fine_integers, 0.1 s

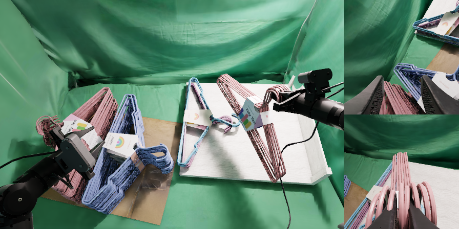R 412 -253 370, 73 46 -50, 37 -89 -27, 9. L 257 251 409, 82 -39 -42, -57 -47 -68, 40. Camera 2 3 910, 54 8 -84, 3 -100 -8
41198,-25313,36999,-23868,-2949,-12609,893,25711,25119,40929,-19833,14906,-15611,3987

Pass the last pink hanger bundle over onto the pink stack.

38726,-22237,39795,-22703,-3500,-12699,0,24831,23625,40966,-18900,16409,-15470,3992
